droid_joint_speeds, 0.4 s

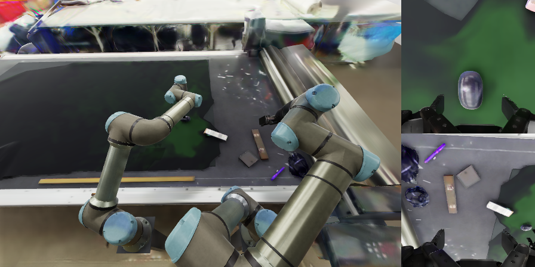R joints 45 -128 111 -95 -69 -42, 374 -356 423, 48 2 -88, -2 100 1, 88. L joints 66 -38 52 -105 -90 248, 800 92 74, 0 0 -100, -100 2 0, 87. Camera -109 -38 974, 62 1 -78, -1 -100 -2

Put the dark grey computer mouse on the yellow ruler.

[0.00, 0.00, 0.00, 0.00, 0.00, 0.00, 0.00, 0.00, 0.07, 0.06, -0.14, 0.00, 0.04, 0.00]
